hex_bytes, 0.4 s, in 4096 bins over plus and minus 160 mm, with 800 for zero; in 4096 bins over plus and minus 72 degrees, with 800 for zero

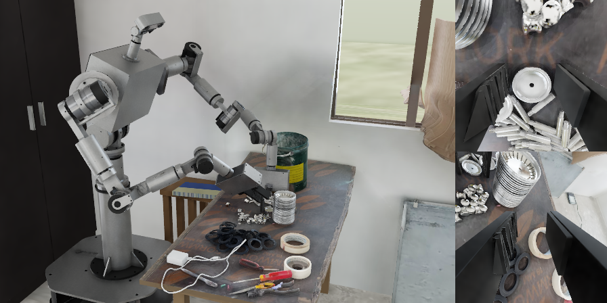R 123 770 1643, 71 65 28, 68 -52 -51, 30. L 167 912 1833, -2 99 -10, -97 0 26, 48. Camera 928, 0 34 94, 100 0 0

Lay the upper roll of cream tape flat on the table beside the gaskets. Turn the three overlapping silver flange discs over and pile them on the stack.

7FE8058068008008009597EC7FF8177FE80380093F
